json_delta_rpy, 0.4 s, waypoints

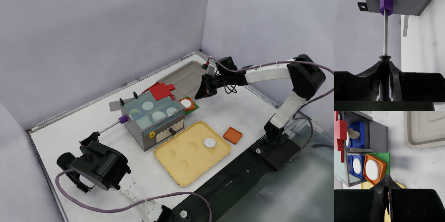R 361 -165 129, 64 50 -58, 0 -76 -65, 0. L 458 336 108, 52 -86 -3, -8 -1 -100, 18. Camera -154 415 903, 52 -39 -76, -61 -80 0

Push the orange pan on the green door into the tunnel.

{"right": {"position": {"x": 1.4, "y": -0.5, "z": -5.5}, "rotation": {"roll": -0.2, "pitch": 1.4, "yaw": -1.0}}, "left": {"position": {"x": 0.0, "y": -0.1, "z": -0.2}, "rotation": {"roll": 0.0, "pitch": 0.0, "yaw": -0.1}, "grip": 0.00}}
